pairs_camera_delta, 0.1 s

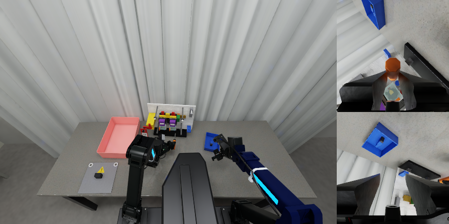R 305 222 827, -8 9 99, -91 41 -11, 44. L 38 220 985, 65 -23 72, -58 46 67, 19. Camera 996, -1 -70 -72

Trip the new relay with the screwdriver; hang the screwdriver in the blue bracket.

R: position x=+0 y=+0 z=+0 rotation rx=+0.0 ry=+0.0 rz=-0.1 grip=+1 | L: position x=+4 y=-1 z=+0 rotation rx=+6.0 ry=-5.2 rz=+8.5 grip=-19
